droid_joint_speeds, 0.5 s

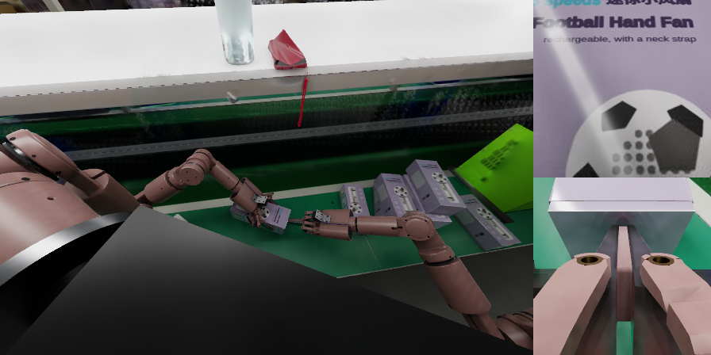R joints -79 84 68 -104 59 69 -50, 316 20 109, 2 82 -57, 100 -2 0, 0. L joints -92 -89 132 -129 -29 82 26, 316 84 85, -1 -70 -72, -100 1 0, 78. Torso joints 108. Base. Head 20 53. Camera 57 22 681, 57 21 -79, 33 -94 -1

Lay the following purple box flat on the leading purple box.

[0.02, 0.03, -0.01, 0.02, -0.03, 0.01, 0.01, 0.75, 0.03, 0.00, 0.00, 0.04, 0.00, -0.07, 0.06, 0.08, 0.000, 0.000, 0.000, 0.000, 0.00, 0.00]
